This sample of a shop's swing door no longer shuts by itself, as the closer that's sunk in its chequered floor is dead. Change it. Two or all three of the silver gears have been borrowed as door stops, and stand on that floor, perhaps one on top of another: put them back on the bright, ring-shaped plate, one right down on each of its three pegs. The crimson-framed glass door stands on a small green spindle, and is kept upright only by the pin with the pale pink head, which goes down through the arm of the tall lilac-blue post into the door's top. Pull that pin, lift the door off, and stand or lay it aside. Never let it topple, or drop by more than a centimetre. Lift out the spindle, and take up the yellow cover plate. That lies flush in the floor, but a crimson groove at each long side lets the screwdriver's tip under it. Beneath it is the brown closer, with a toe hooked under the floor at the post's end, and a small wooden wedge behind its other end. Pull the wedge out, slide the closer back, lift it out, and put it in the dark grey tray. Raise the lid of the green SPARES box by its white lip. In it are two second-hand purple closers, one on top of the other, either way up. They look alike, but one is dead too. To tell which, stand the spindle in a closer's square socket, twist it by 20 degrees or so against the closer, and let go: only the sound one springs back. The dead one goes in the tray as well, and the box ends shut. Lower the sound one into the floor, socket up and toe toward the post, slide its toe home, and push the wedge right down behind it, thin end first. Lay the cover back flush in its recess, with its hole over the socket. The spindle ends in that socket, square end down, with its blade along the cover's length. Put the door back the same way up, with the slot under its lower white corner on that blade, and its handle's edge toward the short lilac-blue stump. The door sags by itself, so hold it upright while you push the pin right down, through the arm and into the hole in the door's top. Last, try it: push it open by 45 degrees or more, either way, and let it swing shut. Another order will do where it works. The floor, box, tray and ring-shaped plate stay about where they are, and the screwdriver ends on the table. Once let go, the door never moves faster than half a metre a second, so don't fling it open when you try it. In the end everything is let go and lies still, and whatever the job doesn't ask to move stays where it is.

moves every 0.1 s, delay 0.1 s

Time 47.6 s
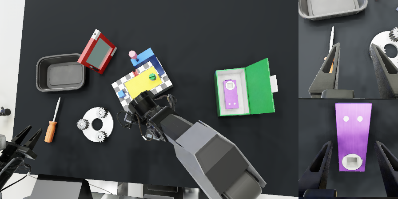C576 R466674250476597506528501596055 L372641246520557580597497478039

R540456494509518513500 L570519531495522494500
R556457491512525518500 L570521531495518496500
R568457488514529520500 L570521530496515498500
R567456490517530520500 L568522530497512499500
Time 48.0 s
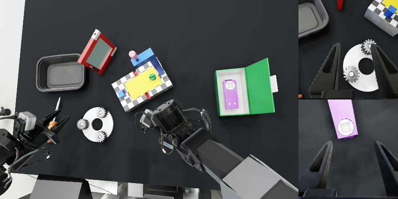C576 R481660248463589524552499585055 L396646259541558571589490456039

R563460489518529519500 L569522529499511500500
R560463489519529517500 L568522528500510501500
R550471490517525513500 L568523527502508502500
R540476491514520509500 L567523528503505502500
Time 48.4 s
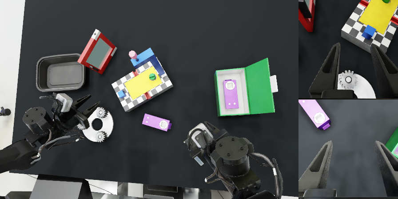C576 R504645245459569559582499558055 L421651271549556567584491446039

R527484493509514506500 L565523526503504502500
R519490495507510504500 L563522525504504502500
R509495497504505502500 L556520522505504501500
R504500498 L551519519504503500500
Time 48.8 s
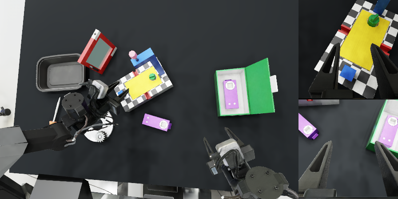C576 R513639243465558574590500543055 L444657282551552568581497442039

L541518517502502501500
L534516517502502501500
L524514512
L517512508
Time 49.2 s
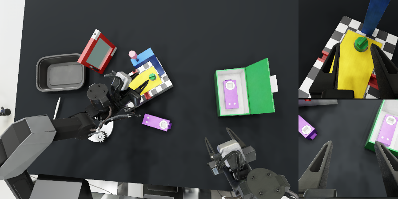C576 R514639242466557575591500542055 L458661290552549570580500440039

L513510504
L511507503
L507505500
L504503499
